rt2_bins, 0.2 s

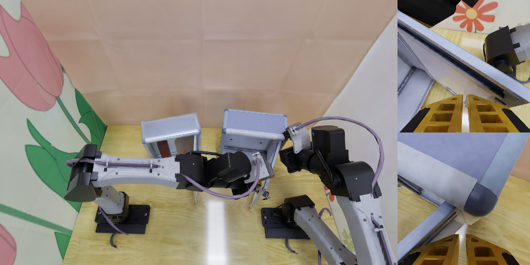R 160 -254 238, 61 27 -75, 39 -92 -1, 5. L 68 -156 234, 18 -78 -60, -97 -22 -1, 3. Camera -163 1 873, 53 3 -85, 3 -100 -2

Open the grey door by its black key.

0 134 126 128 128 128 128 242 128 148 144 131 130 143 248
